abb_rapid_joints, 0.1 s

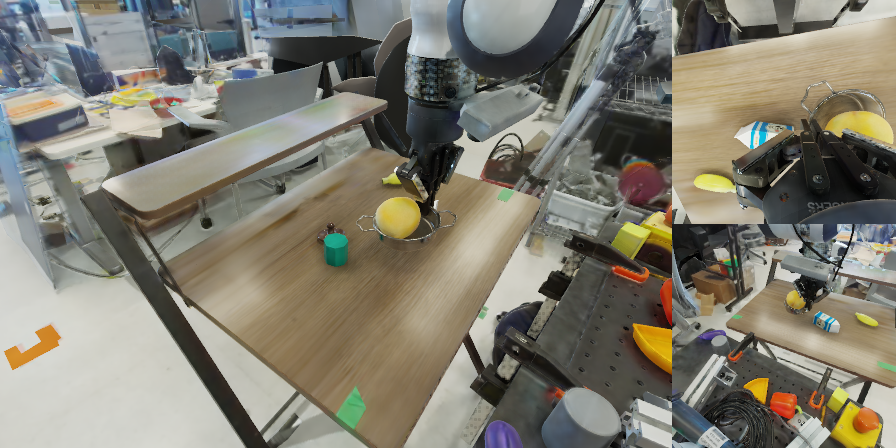R joints -1 26 5 -125 -7 149 10, 546 45 102, -3 -1 -100, -1 100 -1, 7. Camera 306 467 401, 58 -57 -58, -69 -72 1
MoveAbsJ [-0.7,26.4,5.3,-125.3,-7.3,149.4,9.9], vmax, fine, tool0;
g_MoveTo 7.1;

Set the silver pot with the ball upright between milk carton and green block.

MoveAbsJ [2.2,25.7,5.5,-130.4,-8.4,155.7,14.1], vmax, fine, tool0;
g_MoveTo 0.0;
